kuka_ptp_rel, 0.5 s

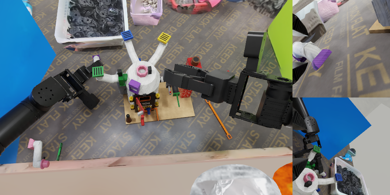R joints -113 -75 91 -129 -144 25 -13, 434 -61 407, 49 82 -31, 58 -57 -59, 53. L joints -70 48 -88 -74 -43 -4 -13, 681 219 46, 76 -34 -55, -20 68 -70, 50. Camera 146 3 873, 42 0 -91, 0 -100 0

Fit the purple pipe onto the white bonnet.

R: GRIP(53.9)
L: PTP_REL {A1 -0.03, A2 -0.50, A3 -0.05, A4 0.81, A5 0.07, A6 -0.18, A7 0.41}
L: GRIP(0.0)
